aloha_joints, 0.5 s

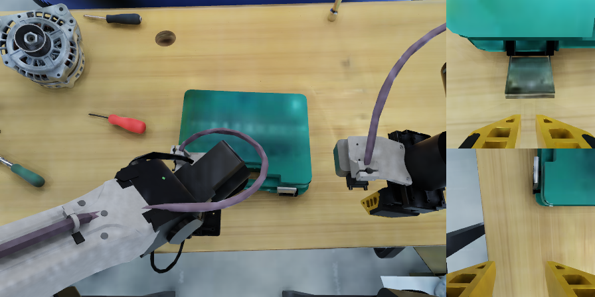R joints -8 73 58 -78 -19 -96, 189 -202 150, 0 34 -94, 100 -5 -2, 37. L joints -49 83 41 -42 -7 -46, 173 63 40, 17 -1 -99, -4 -100 0, 10. Camera 67 2 578, 40 1 -92, 0 -100 -1
[-0.853, 1.442, 0.724, -0.735, -0.118, -0.807, 0.10, -0.146, 1.269, 1.012, -1.369, -0.336, -1.674, 0.40]

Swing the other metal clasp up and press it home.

[-0.781, 1.502, 0.808, -0.733, -0.128, -0.722, 0.09, -0.146, 1.269, 1.012, -1.369, -0.336, -1.674, 0.40]
